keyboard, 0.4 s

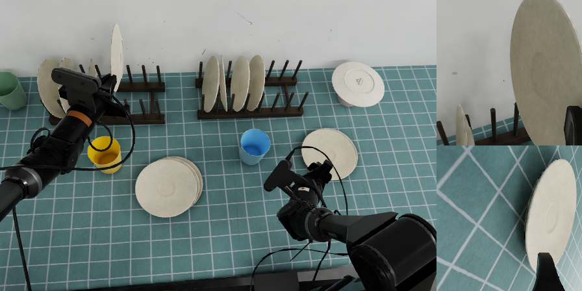R 304 815 315, 42 62 67, 40 -78 47, 43. L -176 671 459, 29 28 92, 95 -1 -30, 3. Camera 910, 8 90 42, 100 -9 0

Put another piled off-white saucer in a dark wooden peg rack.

R> d4 f3 s5 k1 q1 l2 L> a3 r1 w5 k1 q1 l2 x3
